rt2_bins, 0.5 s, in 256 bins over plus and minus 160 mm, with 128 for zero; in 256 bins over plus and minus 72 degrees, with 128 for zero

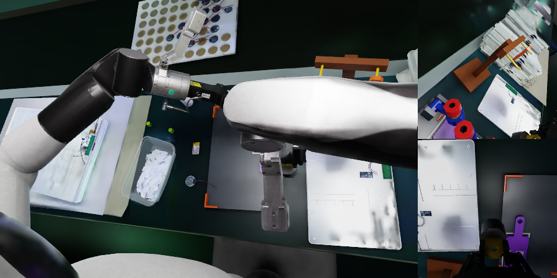R 301 -122 138, 0 0 -100, -3 100 0, 26. L 432 -30 175, 3 -77 -64, -71 -47 53, 0. Camera 145 -199 773, 29 36 -89, 11 -93 -34

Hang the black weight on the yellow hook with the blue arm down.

0 126 128 126 128 129 128 255 95 127 73 128 128 128 255
